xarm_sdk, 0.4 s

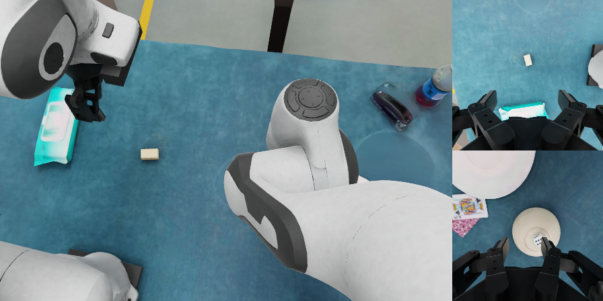R 331 -80 120, 3 -2 -100, -74 67 -3, 46. L 326 250 309, -2 0 -100, -100 -2 2, 85. Camera 81 -21 891, 31 8 -95, 24 -97 0
right.set_servo_cartesian([331.2, -79.8, 120.1, -178.3, 0.3, -132.2])
right.set_gripper_position(463)
left.set_servo_cartesian([326.4, 249.5, 308.7, 179.1, 0.1, -88.6])
left.set_gripper_position(849)

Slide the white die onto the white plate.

right.set_servo_cartesian([326.0, -58.7, 125.6, -179.8, -0.2, -140.9])
